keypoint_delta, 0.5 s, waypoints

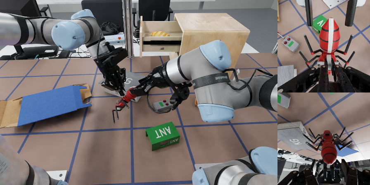R -9 384 480, -65 64 41, -52 1 -85, 62. L -71 441 516, 40 88 -24, -52 0 -85, 11. Camera 644, 0 65 76, 100 1 0

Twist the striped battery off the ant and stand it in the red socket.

R484534509503501504498502496 L500500500505500509494500491
